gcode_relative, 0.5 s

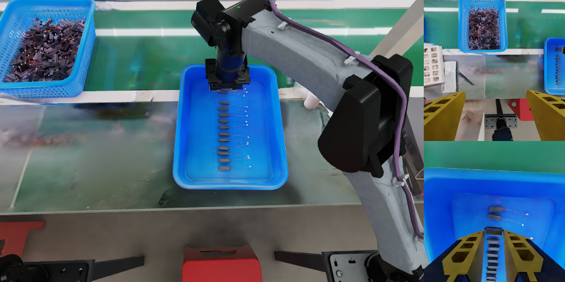R 446 -50 53, 23 2 -97, 2 -100 -2, 25. L 274 392 317, 50 -1 -87, 1 -100 2, 93. Camera 62 0 547, 41 -2 -91, -3 -100 1

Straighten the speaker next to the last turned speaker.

T1 G91 G1 X-1.5 Y-1.5 Z-12.8 A-0.8 B1.0 C-0.1 S19.2
T2 G91 G1 X0.0 Y0.0 Z0.0 A0.0 B0.0 C0.0 S93.0
